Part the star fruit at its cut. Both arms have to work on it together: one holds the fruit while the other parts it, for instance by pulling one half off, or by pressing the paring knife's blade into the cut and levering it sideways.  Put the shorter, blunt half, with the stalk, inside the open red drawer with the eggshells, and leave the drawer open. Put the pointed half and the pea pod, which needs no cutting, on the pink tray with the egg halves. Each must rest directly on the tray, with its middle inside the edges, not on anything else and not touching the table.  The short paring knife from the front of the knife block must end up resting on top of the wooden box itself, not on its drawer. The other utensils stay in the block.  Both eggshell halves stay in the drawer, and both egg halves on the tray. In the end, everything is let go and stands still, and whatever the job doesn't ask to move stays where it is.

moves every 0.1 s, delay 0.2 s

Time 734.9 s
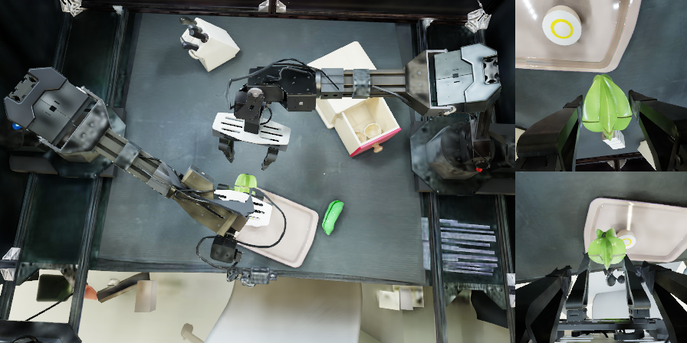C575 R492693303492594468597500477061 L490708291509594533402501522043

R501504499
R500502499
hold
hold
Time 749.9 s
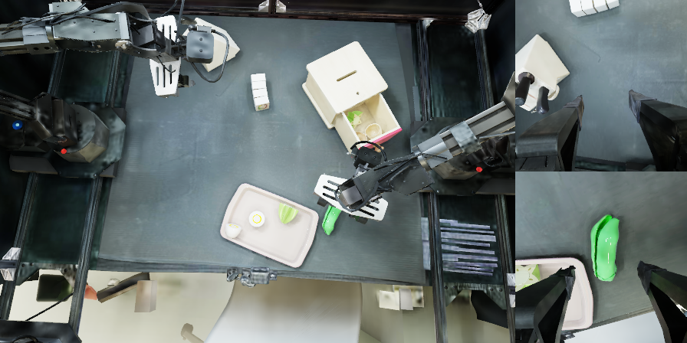C575 R545714283501600501591500458054 L459680357536591521509519402041

L478503527492479496500
L479502526492480496500
L481504524493482496500
L487506516494487498500
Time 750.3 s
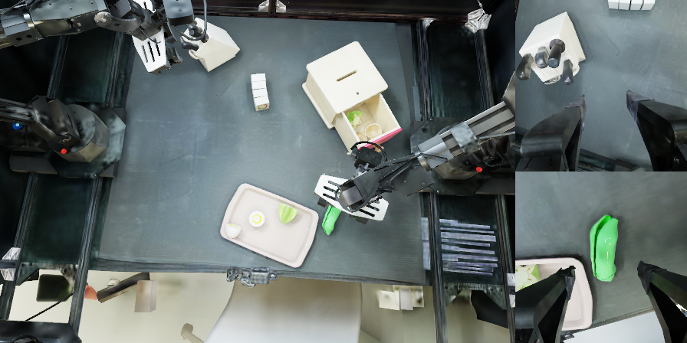C575 R545714283501600501591500458054 L452676368538589524535510407039

L493512514494490499500
L497516513495491500500
L498518514495492501500
L499519512495494501500
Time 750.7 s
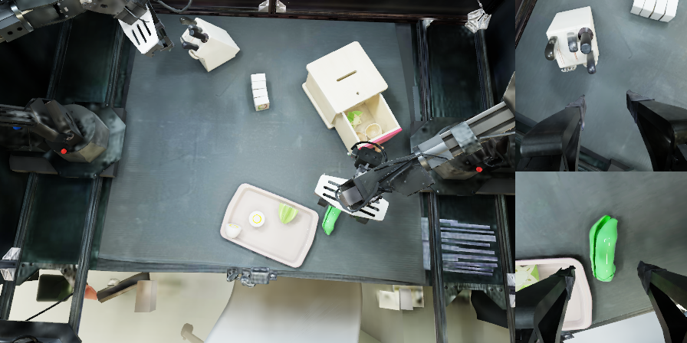C575 R545713283501600501591500458054 L448675374540588526549504413039

L500518508496496501500
L502518506497498502500
L504520504497499503500
L505521503497500503500
